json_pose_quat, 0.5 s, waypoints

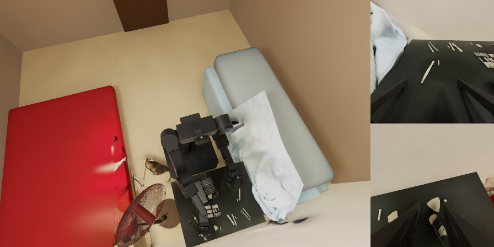R 678 -144 37, 61 -12 -78, -26 -96 -6, 46. L 440 224 53, 93 -1 -37, -1 -100 -1, 99. Camera 384 -202 1591, -37 11 -92, 30 96 0
{"right": {"position": [0.678, -0.144, 0.037], "rotation": [0.016, 0.934, -0.136, 0.330], "gripper": 0.046}, "left": {"position": [0.440, 0.224, 0.053], "rotation": [0.000, -0.827, 0.008, -0.562], "gripper": 0.099}}

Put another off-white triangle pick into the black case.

{"right": {"position": [0.675, -0.147, 0.019], "rotation": [0.029, 0.936, -0.131, 0.324], "gripper": 0.047}}
